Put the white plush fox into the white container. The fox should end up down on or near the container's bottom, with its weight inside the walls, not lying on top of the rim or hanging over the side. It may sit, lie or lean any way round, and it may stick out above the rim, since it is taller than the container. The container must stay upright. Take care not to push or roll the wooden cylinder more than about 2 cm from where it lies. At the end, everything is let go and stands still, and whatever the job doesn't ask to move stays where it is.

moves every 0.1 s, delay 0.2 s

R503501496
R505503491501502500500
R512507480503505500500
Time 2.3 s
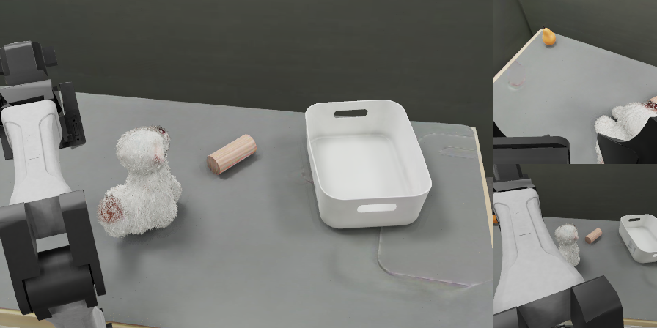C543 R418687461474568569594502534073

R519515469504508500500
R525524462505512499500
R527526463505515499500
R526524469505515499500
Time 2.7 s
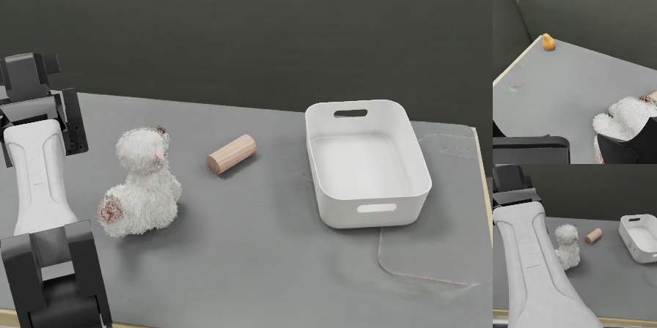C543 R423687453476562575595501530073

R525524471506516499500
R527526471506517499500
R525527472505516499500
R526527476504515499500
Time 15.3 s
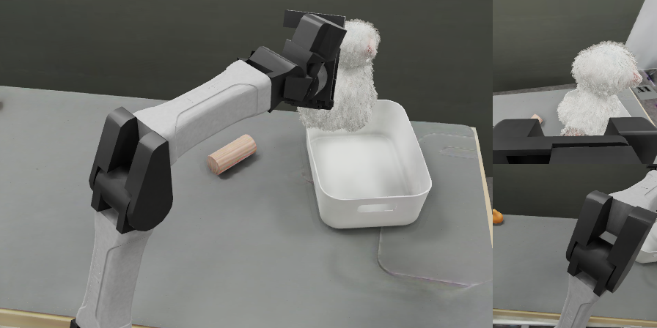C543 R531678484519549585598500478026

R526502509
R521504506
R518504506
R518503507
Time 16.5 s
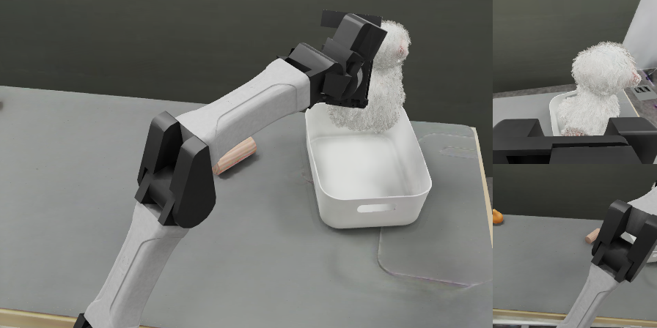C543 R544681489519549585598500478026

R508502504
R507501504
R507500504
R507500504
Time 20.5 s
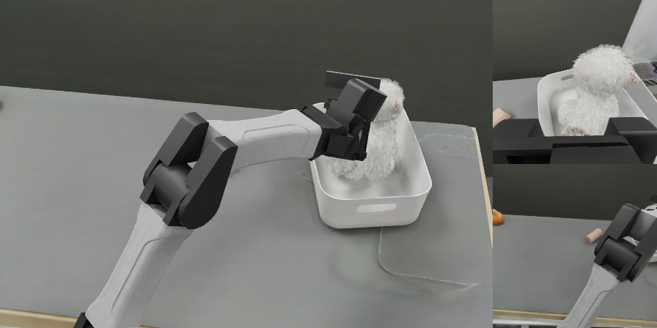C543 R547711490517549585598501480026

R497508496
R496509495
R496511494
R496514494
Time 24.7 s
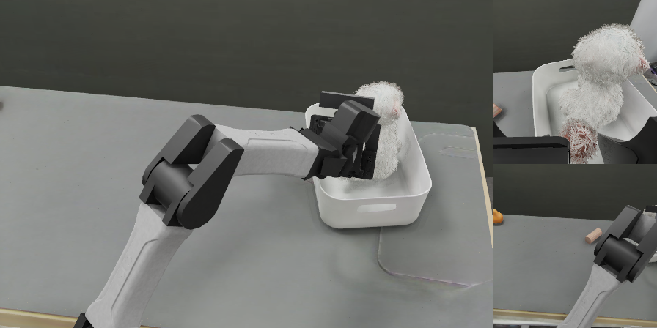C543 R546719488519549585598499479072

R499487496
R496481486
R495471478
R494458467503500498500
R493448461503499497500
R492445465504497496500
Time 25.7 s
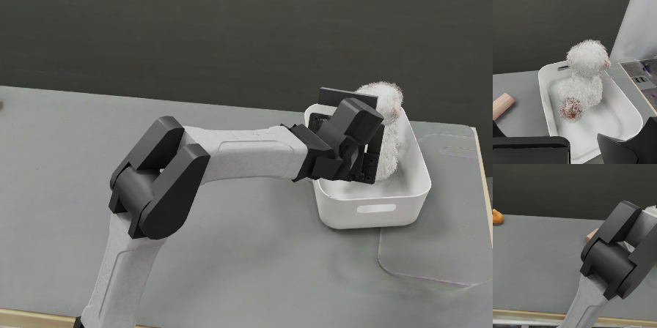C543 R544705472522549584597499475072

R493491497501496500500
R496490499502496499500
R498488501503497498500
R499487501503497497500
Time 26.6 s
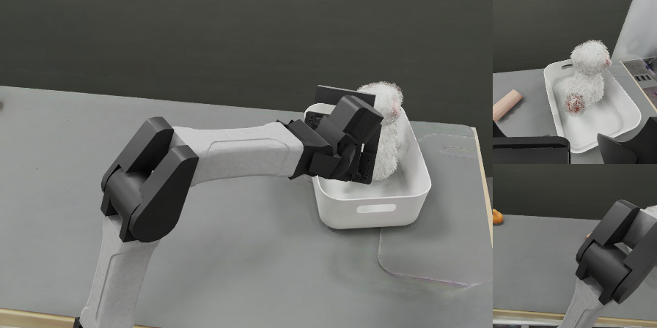C543 R541703469519551584597501477072

R500486502504498496500
R502483503504498496500
R503481504504498495500
R503481504505498495500
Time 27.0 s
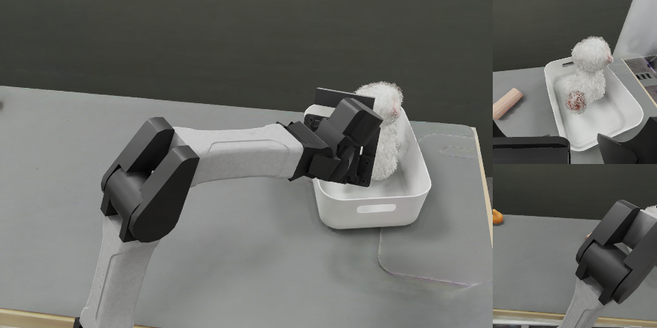C543 R540705468519552583597502477072

R503481503505498495500
R503481504504498495500
R503481504505498495500
R503481503505498495500
R503481503505498495500
R503481504505498495500
R503481504505498495500
R503481504504498495500
R503481504505498495500
R503481504505498495500
R503481504505498495500
R503481503504498495500
R503481504505498495500
R503481503504498495500
R503482503504498495500
R503482503504498495500
R503482503504498495500
R503482503504498495500
R503482503504498495500
R503482503504498495500
R504483503504499495500
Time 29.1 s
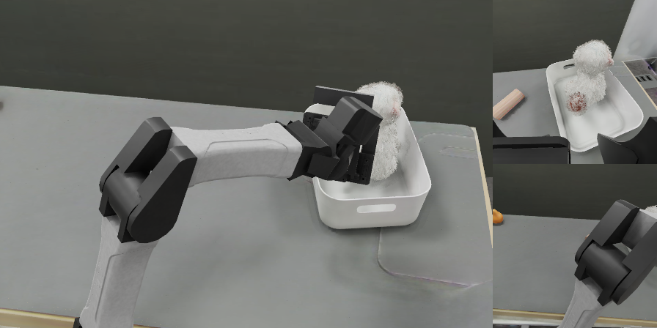C543 R540703469518551584597502478072

done
